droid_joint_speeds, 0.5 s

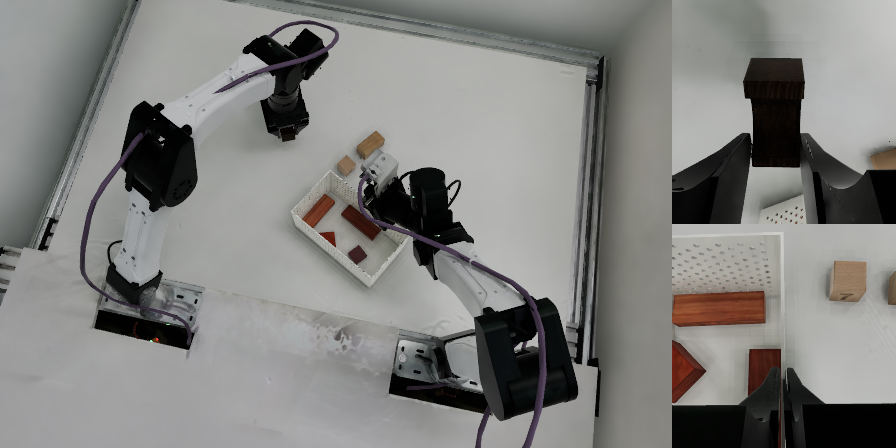R joints 25 80 31 15 -31 -17, 275 -81 90, 39 76 -52, 87 -48 -6, 2. L joints -27 130 113 -67 -13 -53, 402 111 76, 19 15 -97, 46 -89 -5, 29. Camera -31 -84 998, 26 5 -96, 21 -98 0

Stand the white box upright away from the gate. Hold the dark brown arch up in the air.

[0.00, 0.00, 0.00, -0.02, 0.01, 0.00, 1.00, 0.00, 0.01, 0.02, -0.01, 0.00, 0.00, 0.85]
